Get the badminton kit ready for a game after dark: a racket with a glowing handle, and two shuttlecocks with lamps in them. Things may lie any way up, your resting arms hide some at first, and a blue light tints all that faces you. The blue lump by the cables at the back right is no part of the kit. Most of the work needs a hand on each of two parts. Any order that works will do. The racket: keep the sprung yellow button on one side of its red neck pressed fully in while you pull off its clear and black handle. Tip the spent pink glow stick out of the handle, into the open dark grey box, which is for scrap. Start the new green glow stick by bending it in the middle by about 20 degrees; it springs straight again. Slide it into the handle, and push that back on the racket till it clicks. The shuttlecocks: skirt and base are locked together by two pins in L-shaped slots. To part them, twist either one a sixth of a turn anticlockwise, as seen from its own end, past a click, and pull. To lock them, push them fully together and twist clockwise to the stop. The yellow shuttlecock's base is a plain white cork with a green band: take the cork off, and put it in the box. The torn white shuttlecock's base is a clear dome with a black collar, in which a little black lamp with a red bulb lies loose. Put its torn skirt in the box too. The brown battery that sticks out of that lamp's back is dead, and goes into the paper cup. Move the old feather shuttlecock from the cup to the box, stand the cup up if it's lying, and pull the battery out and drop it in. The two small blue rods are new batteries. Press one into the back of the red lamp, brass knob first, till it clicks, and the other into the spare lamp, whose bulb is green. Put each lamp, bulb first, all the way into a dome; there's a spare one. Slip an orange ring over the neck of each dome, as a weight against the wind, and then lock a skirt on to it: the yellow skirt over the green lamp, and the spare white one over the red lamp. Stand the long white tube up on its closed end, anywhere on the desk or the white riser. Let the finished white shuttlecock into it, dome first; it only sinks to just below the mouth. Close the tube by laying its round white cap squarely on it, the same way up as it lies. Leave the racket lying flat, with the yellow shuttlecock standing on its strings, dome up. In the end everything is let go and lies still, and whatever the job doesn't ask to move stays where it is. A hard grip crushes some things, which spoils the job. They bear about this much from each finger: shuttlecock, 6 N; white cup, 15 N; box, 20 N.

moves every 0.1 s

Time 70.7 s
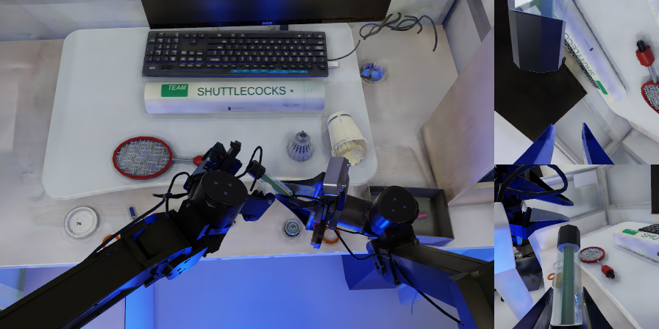C564 R510680323405497531530526592026 L481669337505549587452577459028

L473554518451497477505
R497504500496498500490 L475552516451497476505
R493508499492496500490 L475549515452497476500
R484518498482492500490 L476547514452497476500
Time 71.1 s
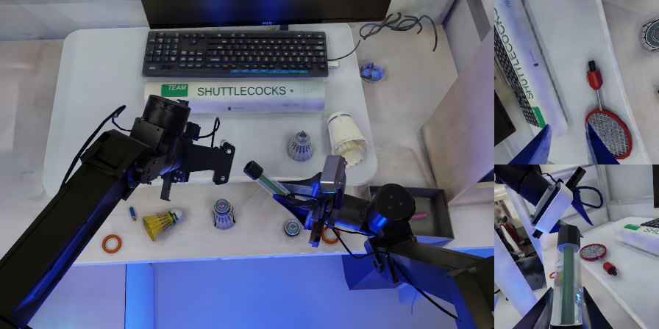C564 R508683323404500529527532591026 L468685347522585547480552417033

R477526497473488501490 L477545512452498475500
R474531496468486501490 L481538508458498477500
R474530495468486501490 L484531504463499480500
R480521495476489501490 L492519499474501485500
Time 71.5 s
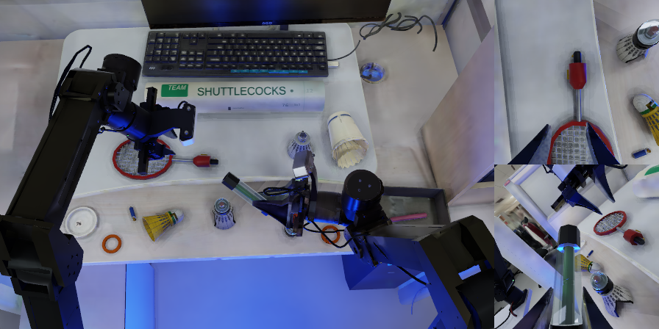C564 R500693323401507515516561578026 L460697353543590511495514401034

R487513495483492500490 L496513495481501489500
R494505496492495500490 L502504493490502493500
R498502496497497501490 L503501494495501495500
R499500497 L503500495497501497500
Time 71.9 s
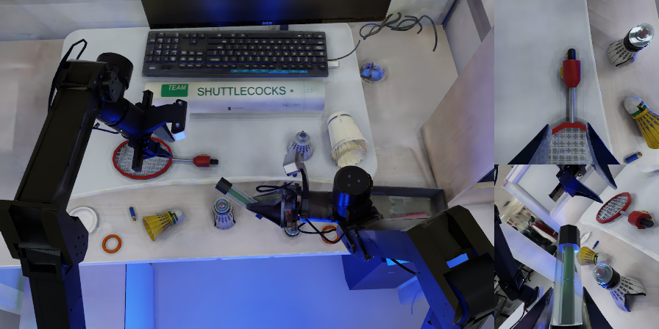C564 R497696322401509509513572568026 L458700353550586498496501400034

R499498497 L503500496498501497500
R499498497 L502501496498501498500
R499499497 L503501496498501498500
R499499497 L503501496498501498500
R499499497 L502501496498501498500
R500498497 L502501496498501498500
R500498497 L502501496498501498500
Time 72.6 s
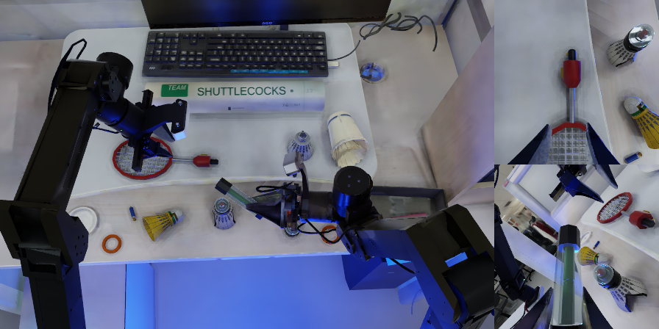C564 R496696322401509508512572568026 L458700353550586499496501400034

R500499497 L502501496498501498500
R500499498 L502501496498501498500
R500499498 L502501496498501498500
R500499498 L502501497
